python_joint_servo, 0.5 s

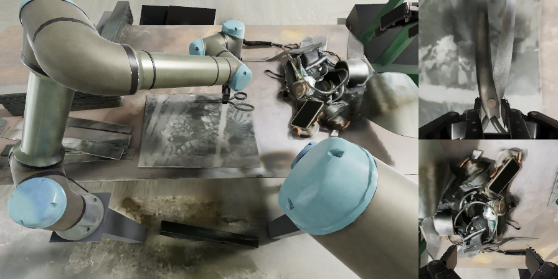R joints 45 -128 111 -96 -70 -40, 374 -500 429, 50 -2 -87, 1 100 -1, 88. L joints 33 -51 76 -113 -94 38, 482 -86 54, -9 1 -100, 99 -7 -9, 28. Camera -132 9 743, 50 -2 -86, -2 -100 1
right.servo_j([0.782, -2.229, 1.929, -1.681, -1.230, -0.698])
right.gripper.move(0.088)
left.servo_j([0.578, -0.885, 1.335, -1.966, -1.644, 0.663])
left.gripper.move(0.028)

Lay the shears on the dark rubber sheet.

left.servo_j([0.541, -1.088, 1.704, -2.121, -1.632, 0.843])
left.gripper.move(0.000)
